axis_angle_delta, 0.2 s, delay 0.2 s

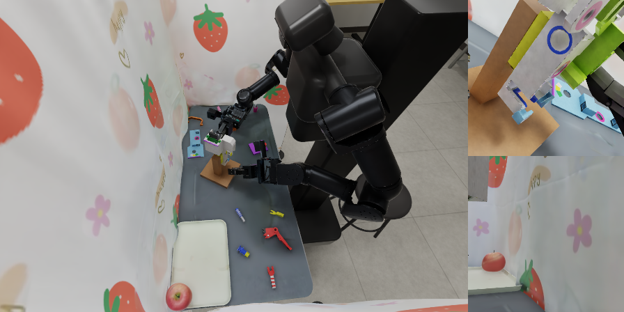R 346 -51 157, 54 84 0, 5 -2 -100, 30. L 279 75 96, 79 -36 -49, -61 -46 -64, 24. Camera 323 575 956, -5 -56 -83, -100 10 0

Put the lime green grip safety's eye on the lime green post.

right position: 0.6 0.9 0.1; rotation: -0.73 -0.66 -0.20 0.1; gripper: 0.0
left position: 0.0 0.0 0.0; rotation: 0.72 0.60 -0.34 0.1
